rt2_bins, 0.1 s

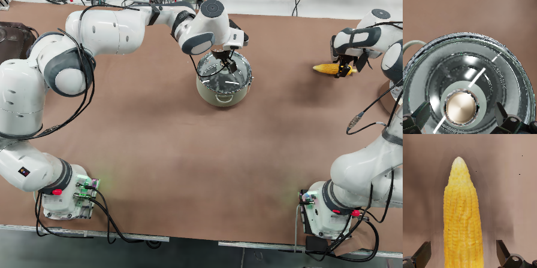R 644 -660 18, 0 0 -100, 100 -4 0, 86. L 506 -88 182, 16 -20 -97, -77 -64 0, 86. Camera -174 -28 1071, 37 2 -93, 7 -100 1

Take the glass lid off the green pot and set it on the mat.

0 128 128 128 128 128 128 11 128 128 128 128 128 128 12
